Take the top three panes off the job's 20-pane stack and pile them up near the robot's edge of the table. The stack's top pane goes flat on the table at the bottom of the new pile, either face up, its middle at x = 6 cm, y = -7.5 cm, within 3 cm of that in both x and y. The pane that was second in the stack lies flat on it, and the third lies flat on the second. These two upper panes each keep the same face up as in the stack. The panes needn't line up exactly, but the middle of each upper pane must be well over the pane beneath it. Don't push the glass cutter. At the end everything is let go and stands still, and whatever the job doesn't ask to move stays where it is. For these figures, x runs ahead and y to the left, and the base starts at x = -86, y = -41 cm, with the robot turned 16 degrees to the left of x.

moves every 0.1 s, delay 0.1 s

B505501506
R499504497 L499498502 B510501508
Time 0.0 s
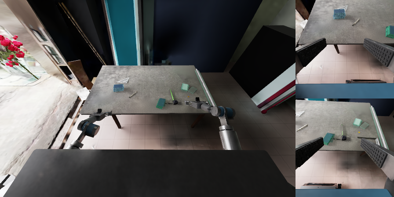C550 R599685398500568574600500500092e605637254 L404702380500570572600501500093e398640238 E500550

R499504497 L499498502 B515501510
R499505498 B518502512
R499504498 B519502513
R499504497 B519502513
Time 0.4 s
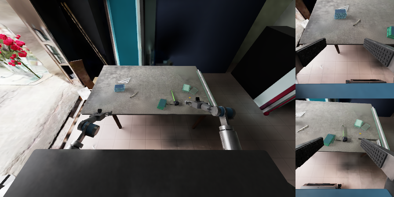C550 R599685398500567574600500500092e605637254 L405702380500570572600501500093e398640237 E500550

R500503498 B519502513
R500502499 B520502513
B520502513
B520503513
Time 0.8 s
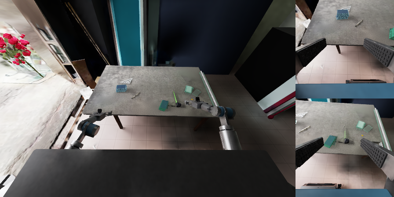C550 R600685398500567574600500500092e605637254 L405702380500570572600501500093e398640237 E500550

B520503513
B520503513
B519502513
B519502513
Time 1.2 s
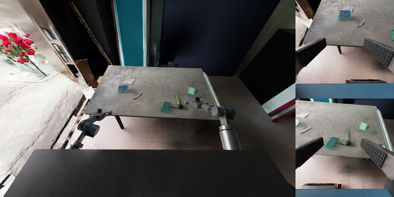C550 R600685398500567574600500500092e605637254 L404702380500570572600501500093e398640237 E500550

B519502513
B520502513
B520502513
B520502513
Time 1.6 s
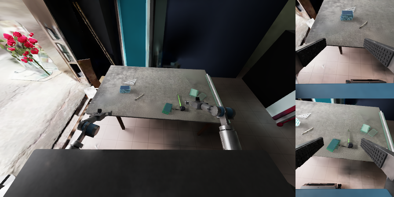C550 R600685398500567574600500500092e605637254 L404702380500570572600501500093e398640237 E500550

B520502514
B520503514
B519503513
B519503513
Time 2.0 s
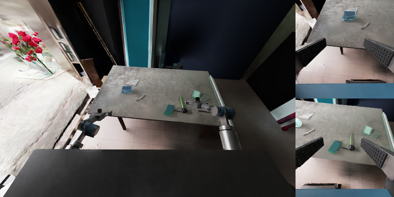C550 R600685398500567574600500500092e605637254 L404702380500570572600501500093e398640237 E500550

B519502513
B520502513
B520502513
B520502513
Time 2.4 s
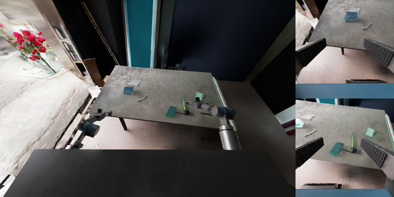C550 R600685398500567574600500500092e605637254 L404702380500570572600501500093e398640237 E500550

B520502513
B520502514
B519502514
B519502514
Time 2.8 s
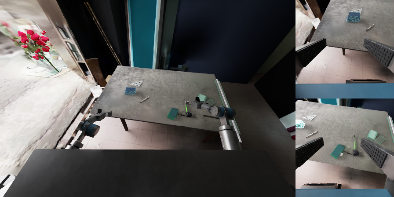C550 R600685398500567574600500500092e605637254 L404702380500570572600501500093e398640237 E500550

B519502513
B520502513
B520502513
B520502513
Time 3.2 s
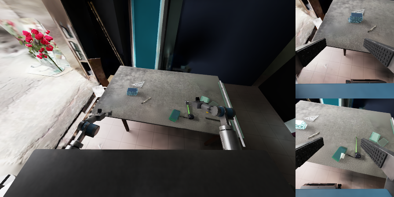C550 R600685398500567574600500500092e605637254 L404702380500570572600501500093e398640237 E500550

B520502513
B520502513
B520502513
B520502513
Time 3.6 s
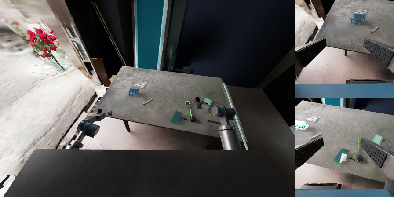C550 R600685398500567574600500500092e605637254 L404702380500570572600501500093e398640237 E500550

B519502514
B519502514
B519502514
B520502513
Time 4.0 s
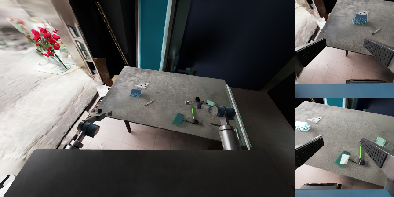C550 R600685398500567574600500500092e605637254 L404702380500570572600501500093e398640237 E500550

B520502513
B520502513
B520502513
B520502513
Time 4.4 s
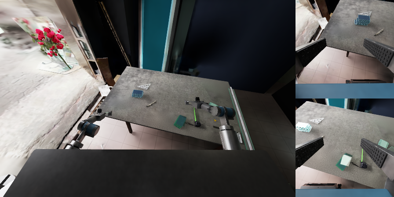C550 R600685398500567574600500500092e605637254 L404702380500570572600501500093e398640237 E500550

B520502513
B520502513
B519502513
B519502514
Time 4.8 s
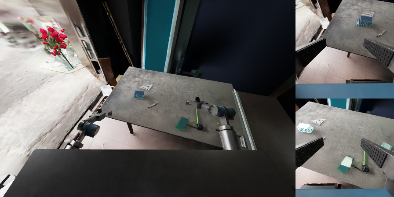C550 R600685398500567574600500500092e605637254 L404702380500570572600501500093e398640237 E500550

B519502514
B520502513
B520502513
B520502513
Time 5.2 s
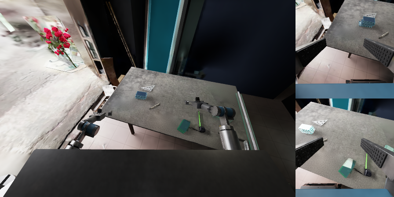C550 R600685398500567574600500500092e605637254 L404702380500570572600501500093e398640237 E500550

B520502513
B520502513
B520502513
B520502513
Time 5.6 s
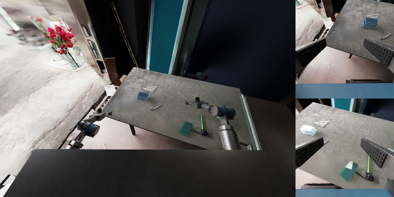C550 R600685398500567574600500500092e605637254 L404702380500570572600501500093e398640237 E500550

B520502513
B519502513
B519502513
B519502513
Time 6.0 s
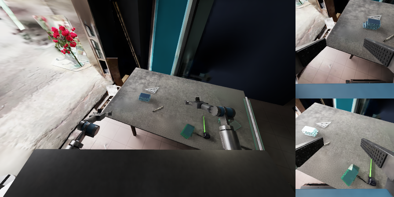C550 R600685398500567574600500500092e605637254 L404702380500570572600501500093e398640237 E500550

B520502513
B520502513
B520502514
B520502514
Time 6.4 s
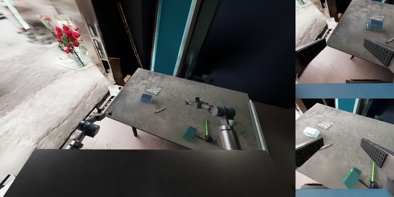C550 R600685398500567574600500500092e605637254 L404702380500570572600501500093e398640237 E500550

B520502514
B520502513
B520501513
B520501513
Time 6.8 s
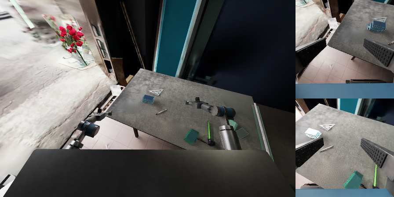C550 R600685398500567574600500500092e605637254 L404702380500570572600501500093e398640237 E500550

B519501513
B519502513
B519502513
B520502513
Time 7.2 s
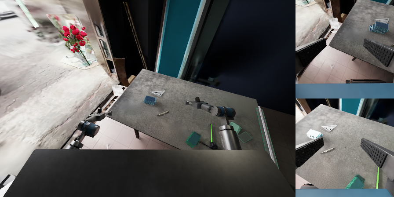C550 R600685398500567574600500500092e605637254 L404702380500570572600501500093e398640237 E500550

B520502513
B520502514
B520502513
B520502513
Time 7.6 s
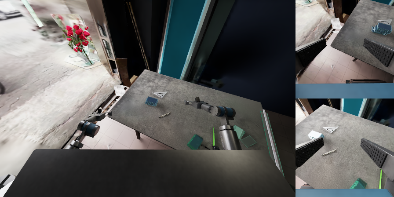C550 R600685398500567574600500500092e605637254 L404702380500570572600501500093e398640237 E500550

B520501514
B520501513
B520501513
B520502513
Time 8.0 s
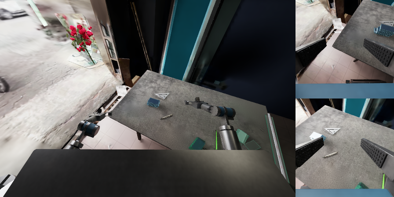C550 R600685398500567574600500500092e605637254 L404702380500570572600501500093e398640237 E500550

B520502513
B519502514
B519502513
B519501513
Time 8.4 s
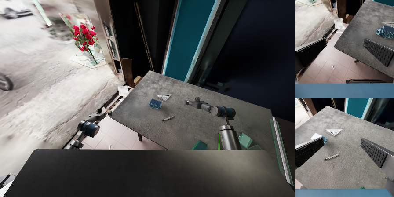C550 R600685398500567574600500500092e605637254 L404702380500570572600501500093e398640237 E500550

B520501513
B520501513
B520502514
B520502513
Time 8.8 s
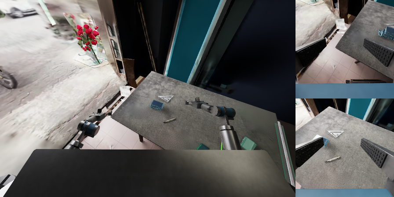C550 R600685398500567574600500500092e605637254 L404702380500570572600501500093e398640237 E500550

B520502513
B520501513
B520501513
B520501513
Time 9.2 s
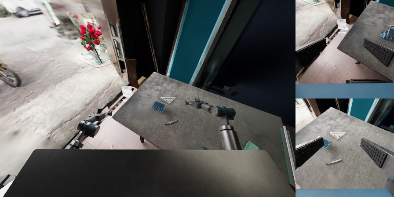C550 R600685398500567574600500500092e605637254 L404702380500570572600501500093e398640237 E500550

B520502514
B519502514
B519502513
B519501513
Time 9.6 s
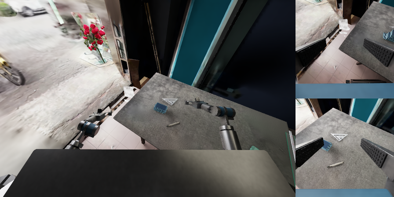C550 R600685398500567574600500500092e605637254 L404702380500570572600501500093e398640237 E500550

B520501513
B520501513
B520501513
B520502513
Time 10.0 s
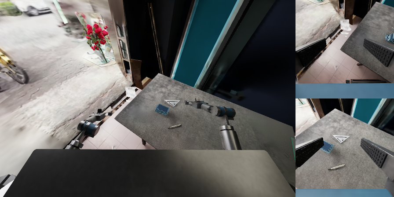C550 R600685398500567574600500500092e605637254 L404702380500570572600501500093e398640237 E500550

B520502513
B520502513
B520501513
B520501513
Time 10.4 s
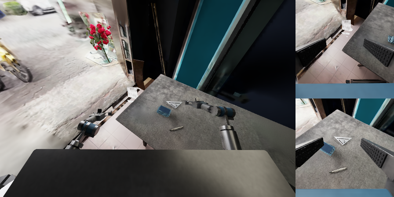C550 R600685398500567574600500500092e605637254 L404702380500570572600501500093e398640237 E500550

B520501513
B519501513
B519501514
B519501514
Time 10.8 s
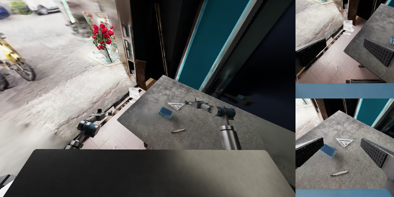C550 R600685398500567574600500500092e605637254 L404702380500570572600501500093e398640237 E500550

B520502513
B520502513
B520502513
B520501513
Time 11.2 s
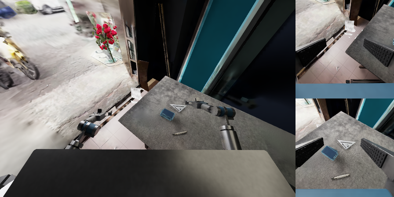C550 R600685398500567574600500500092e605637254 L404702380500570572600501500093e398640237 E500550

B520501513
B520501513
B520501513
B520501513
